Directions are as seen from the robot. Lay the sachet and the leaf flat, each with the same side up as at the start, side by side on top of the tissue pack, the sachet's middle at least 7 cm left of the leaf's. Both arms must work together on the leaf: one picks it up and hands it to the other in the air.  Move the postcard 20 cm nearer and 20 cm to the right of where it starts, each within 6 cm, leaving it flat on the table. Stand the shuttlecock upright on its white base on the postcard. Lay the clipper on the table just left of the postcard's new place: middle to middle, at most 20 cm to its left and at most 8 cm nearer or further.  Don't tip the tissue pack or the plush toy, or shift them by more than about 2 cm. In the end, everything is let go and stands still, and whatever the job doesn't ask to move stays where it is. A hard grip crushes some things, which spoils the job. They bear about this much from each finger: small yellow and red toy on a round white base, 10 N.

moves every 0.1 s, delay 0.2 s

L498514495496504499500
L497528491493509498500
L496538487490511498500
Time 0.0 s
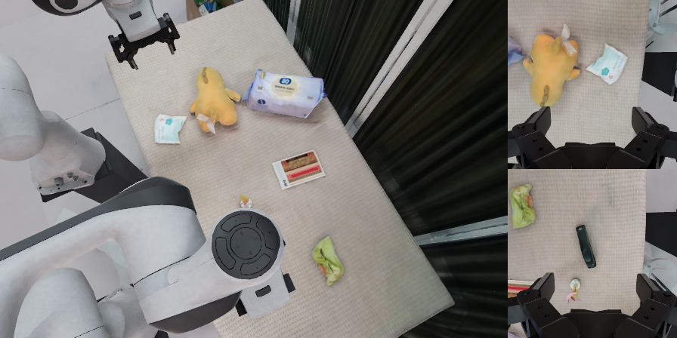C573 R498669257499600500409499458085e392583205 L441669370500600498412499453085e335584317

L495548483487513498500
L495553481486514498500
L496551481486514498500
L497551481486514498500
L497551481486514498500
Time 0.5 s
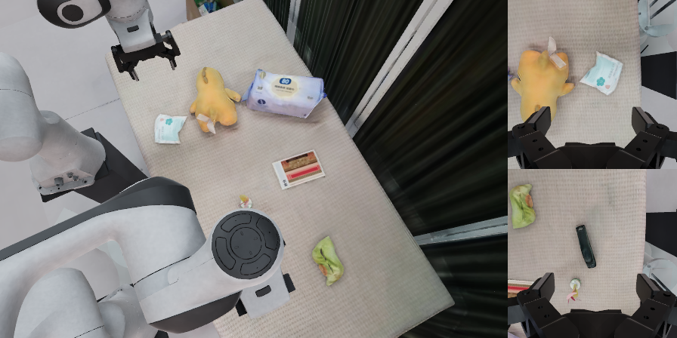C573 R498669257499600500409499458085e392583205 L439680367502599488406498465085e335584321

L498548482486513498500
L497550482486513498500
L497551482486514499500
L497550484487513499500
L496551484487513499500
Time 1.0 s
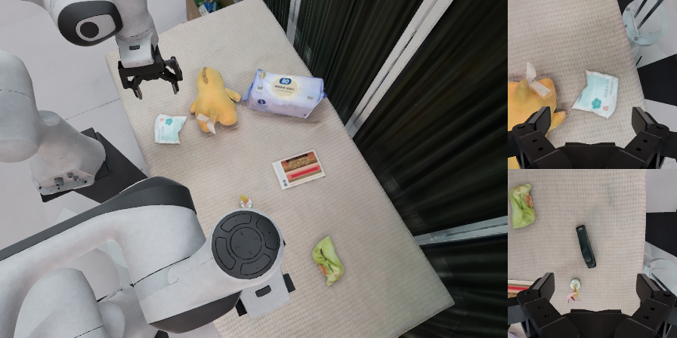C573 R498669257499600500409499458085e392583205 L437696361502596473402497482085e341580328

L496552484487514499500
L496550485488513499500
L495552484489512500500
L495553483491510501500
L496544487494508501500
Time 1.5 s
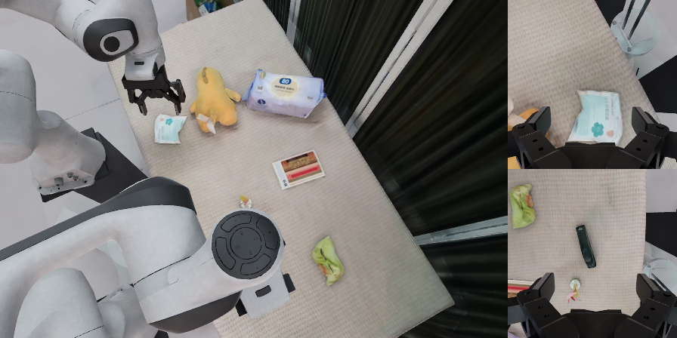C573 R498669257499600500409499458085e392583205 L436712355500591459400500500085e356577338

L496541488497505502500
L498536490498503502500
L500532491
L500524494
L500522496
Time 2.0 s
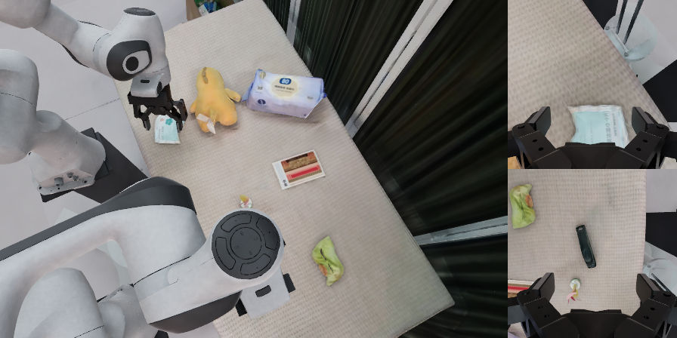C573 R498669257499600500409499458085e392583205 L435725349497588453400500507085e373576342

L501520496
L501519496
L500518496
L500518496
L500517496
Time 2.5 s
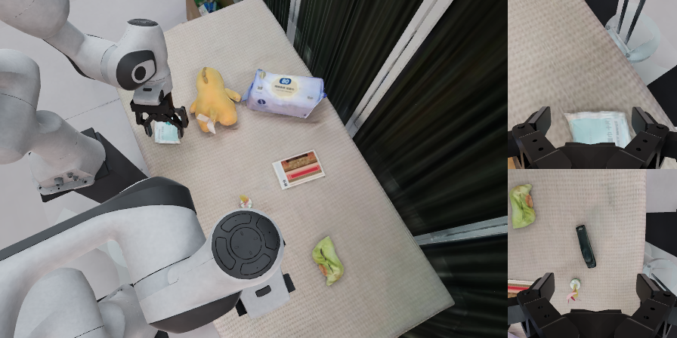C573 R498669257499600500409499458085e392583205 L434731346497588452400500507085e381577342

L501517496
L501517496
L501514498
L500512499
L500510500
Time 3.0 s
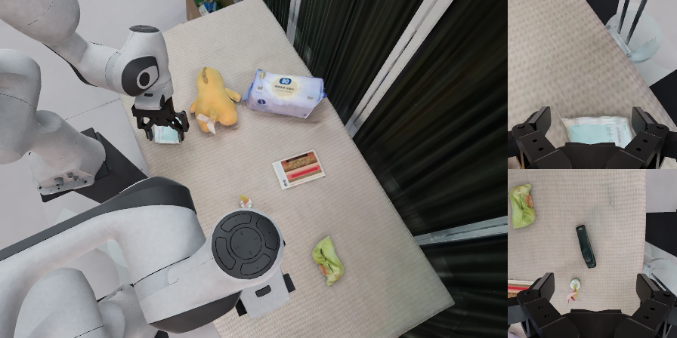C573 R498669257499600500409499458085e392583205 L434734344497588452400500507085e386578341

L501509500
L501508500
L501508500
L500507500
L500506501
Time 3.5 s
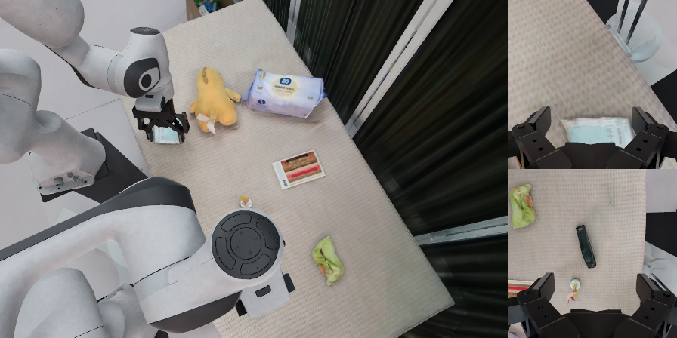C573 R498669257499600500409499458085e392583205 L435735344497588452400500507085e388579341

L500504501
hold
hold
L500498500
L500497499
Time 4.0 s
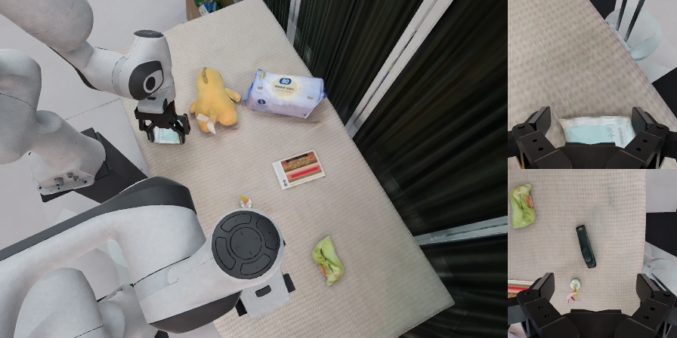C573 R498669257499600500409499458085e392583205 L434737345495588453400499508085e391579341

L500497499
L500497499
L500497499
L500497499
L500497499
L500497499
L500497499
L500497499
L500497499
L500497499
L499498499
L498499499
L497500499
L497500499
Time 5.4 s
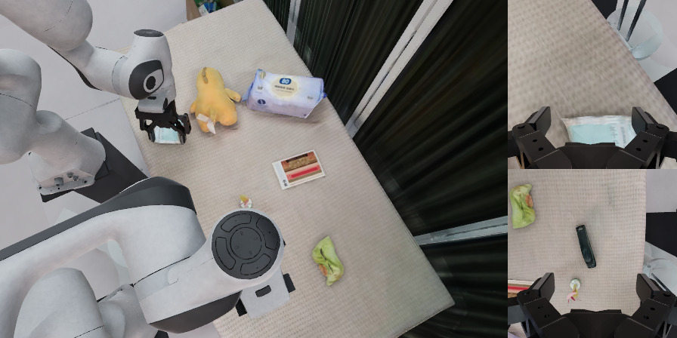C573 R498669257499600500409499458085e392583205 L435737345496588453400500508085e391579341

L498500500
L499504500
L500507500
L500507501
L500510501
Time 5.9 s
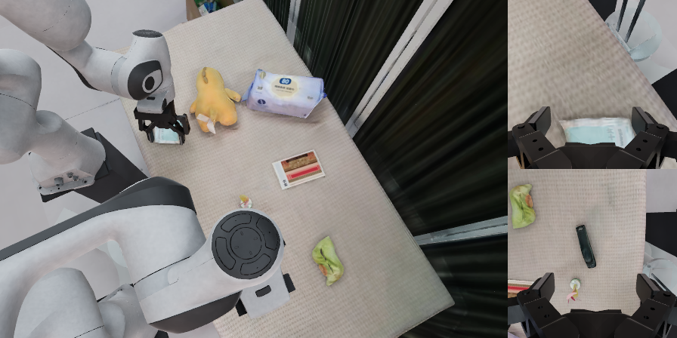C573 R498669257499600500409499458085e392583205 L434737344496588452400499508085e391579341

L500513501
L500514501501501500500
L499514502
L498514503502501502500
L498514504502502503500
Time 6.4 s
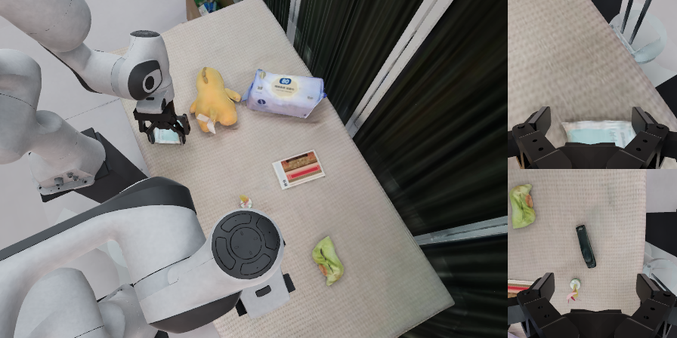C573 R498669257499600500409499458085e392583205 L435737343499587451400502506085e391579341

L498513504502502503500
L497513504502502503500
L496513504
L496511504501500502500
L497509505
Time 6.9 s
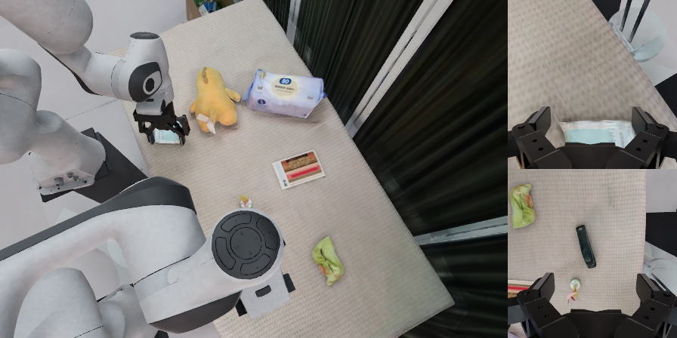C573 R498669257499600500409499458085e392583205 L434738343498588452400501506085e392580340

L498507504
L499506504
L499506503
L499505503
L499505503
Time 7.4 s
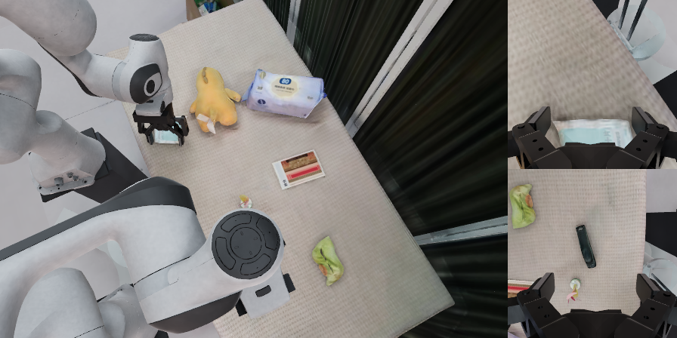C573 R498669257499600500409499458085e392583205 L433739344498588453400500506085e394580340

L499505503
L500505503
L501504503
L502503503
L502501502
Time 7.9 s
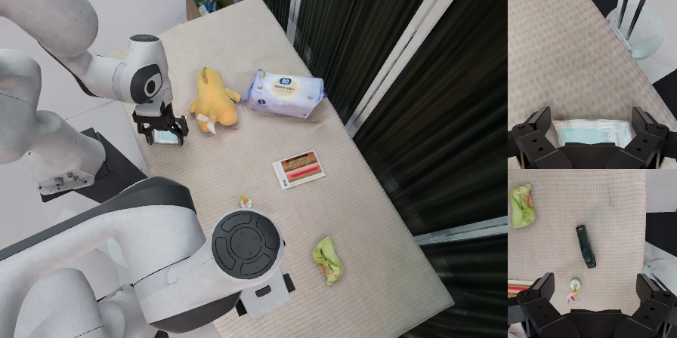C573 R498669257499600500409499458085e392583205 L433740344497588453400500506085e394580340

hold
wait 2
L501499500499500500494
L501499500499500500494
L501500500499500500495
L499498500e496499500
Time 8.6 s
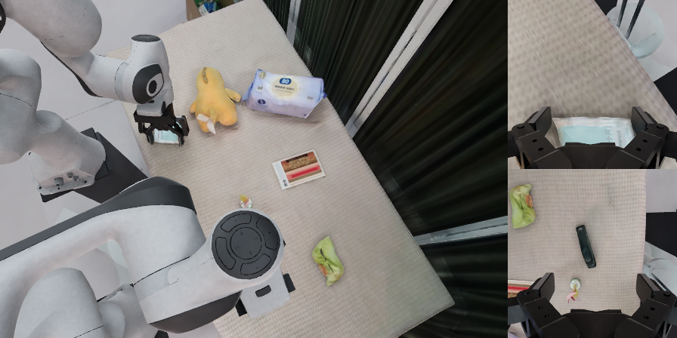C573 R498669257499600500409499458085e392583205 L433741345497588453400500506083e396581341

L499498499
L499498499
L499498499
L499498499
L499498499
L499498499
L499498499
L499498499
L499498499
L499498499
L499498499
L499498499
L499498499
L499498499
L499492500500501500460
L499485502500501500460
L499471506500500500460
L501457510
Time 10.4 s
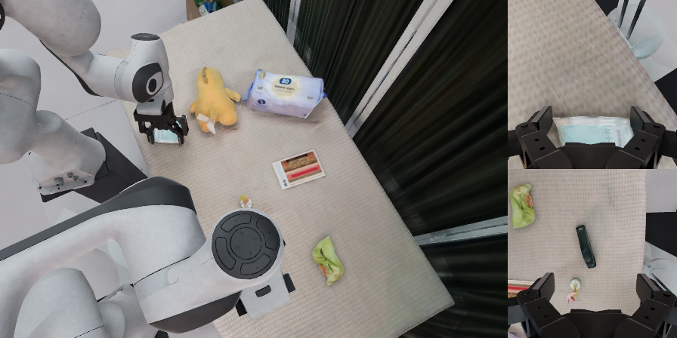C573 R498669257499600500409499458085e392583205 L433741345497588453400500506081e394580341

L511443511499496499490
L521435511498494497490
L534433511498493496490
L542435512499492497490
L546439513500492498490
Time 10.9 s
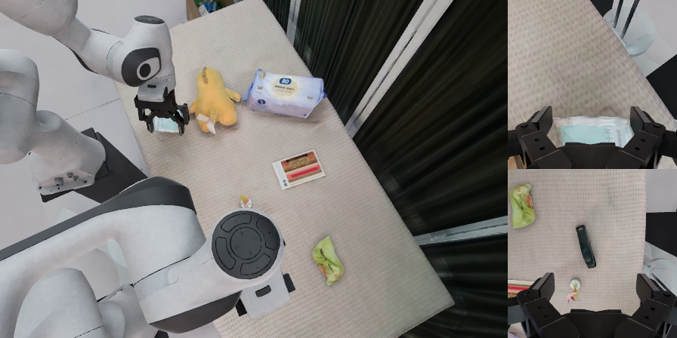C573 R498669257499600500409499458085e392583205 L436729351494588453400497507081e383578342

L548443514500492500490
L549447515500493501490
L549449515500493502490
L546459515501493502490
L543468515501494503490
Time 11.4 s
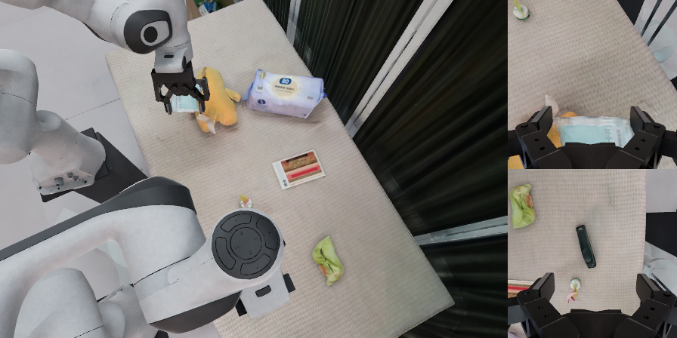C573 R498669257499600500409499458085e392583205 L455709357503588452400502498081e374576342

L540479515501494503490
L541489514500494504490
L544495514500493504490
L546497512499493504490
L549503511499493503490
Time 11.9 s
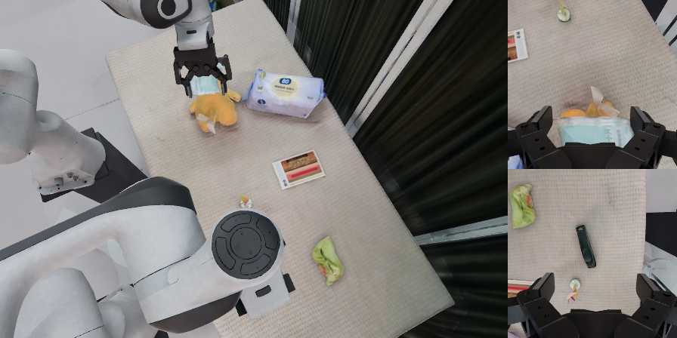C573 R498669257499600500409499458085e392583205 L471698364506588453400503491081e379577342

L551507510498492502490
L550510510498492502490
L549514511498492502490
L548517511498492502490
L547517511499493502490
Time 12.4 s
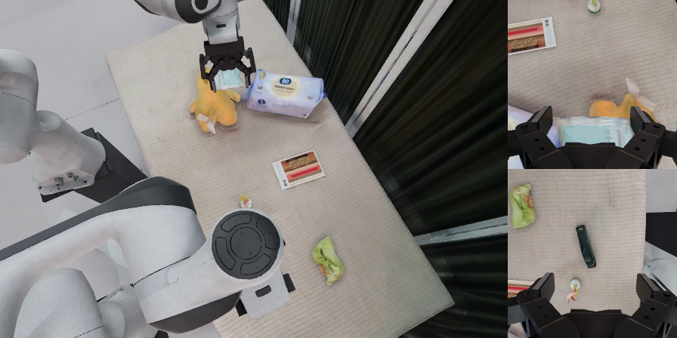C573 R498669257499600500409499458085e392583205 L487700370509588454401502485081e395581344

L547518511499493502490
L547518512499492501490
L546516512498492501490
L535509510498493501490
L530509509498494501490
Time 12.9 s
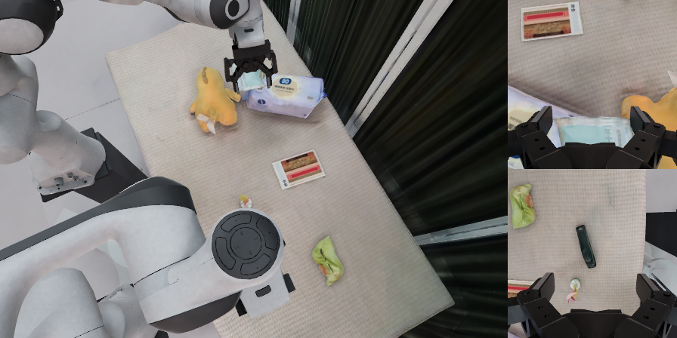C573 R498669257499600500409499458085e392583205 L503710374510589455402501479081e412590346

L526507507498494500490
L524506505498494500490
L522504504499494500490
L517504502499495500490
L513503501499495500490e504505506
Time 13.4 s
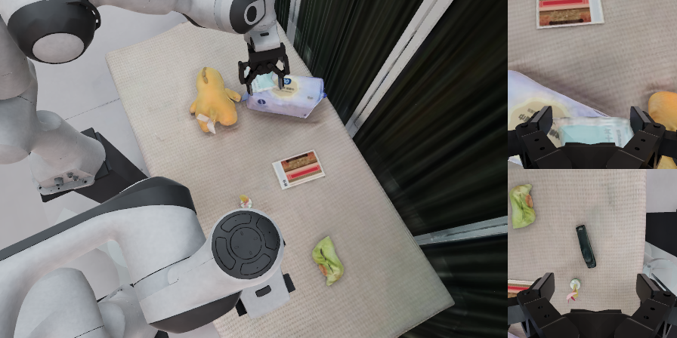C573 R498669257499600500409499458085e392583205 L510716377511588455403500476081e420596348

L510501501499496499490e502503506
L509500501499496499490
L507498502500496499490
L508498502500496499490
L508499501500497499490
